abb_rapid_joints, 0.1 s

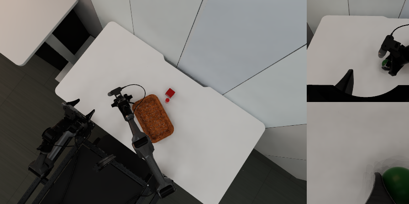R joints 55 163 -133 1 45 0, 286 220 27, 20 34 -92, 87 -50 0, 44. L joints -7 2 -22 -1 58 -2, 128 305 279, 86 -5 -52, -1 -100 7, 100. Camera 213 -84 1403, 12 8 -99, 55 -83 0
T_ROB_R: MoveAbsJ [55.4,162.7,-132.7,0.8,45.2,0.5], vmax, fine, tool0;
T_ROB_R: g_MoveTo 44.4;
T_ROB_L: MoveAbsJ [-6.8,1.9,-21.5,-1.4,57.8,-2.3], vmax, fine, tool0;
T_ROB_L: g_MoveTo 99.8;

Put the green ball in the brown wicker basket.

T_ROB_R: MoveAbsJ [54.9,157.8,-126.0,1.2,42.7,-0.3], vmax, fine, tool0;
T_ROB_R: g_MoveTo 37.4;
T_ROB_L: MoveAbsJ [-8.0,9.7,-18.5,-1.3,52.8,-2.7], vmax, fine, tool0;
